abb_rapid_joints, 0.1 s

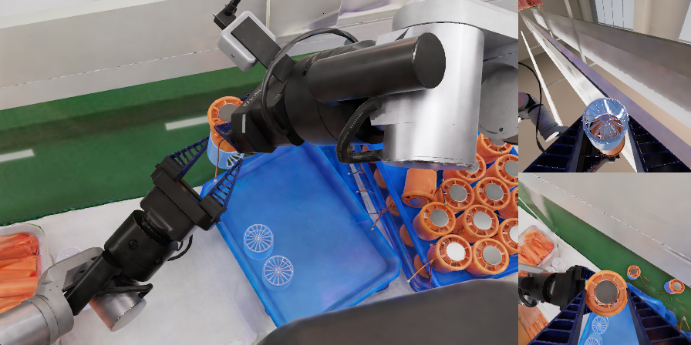R joints -75 -52 36 -121 -70 78 -49, 424 5 392, 48 53 -70, 66 -74 -11, 53. L joints -47 50 -84 -83 57 -62 -83, 422 23 289, 51 -80 31, 81 57 11, 53. Camera 144 31 885, 37 -8 -93, -21 -98 0
T_ROB_R: MoveAbsJ [-74.9,-52.1,36.1,-120.8,-70.2,78.4,-48.9], vmax, fine, tool0;
T_ROB_R: g_MoveTo 53.3;
T_ROB_L: MoveAbsJ [-47.1,49.9,-84.5,-82.5,56.6,-62.4,-83.1], vmax, fine, tool0;
T_ROB_L: g_MoveTo 52.6;

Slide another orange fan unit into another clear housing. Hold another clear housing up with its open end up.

T_ROB_R: MoveAbsJ [-66.3,-55.4,33.9,-127.1,-65.7,71.2,-48.4], vmax, fine, tool0;
T_ROB_R: g_MoveTo 12.3;
T_ROB_L: g_MoveTo 11.5;
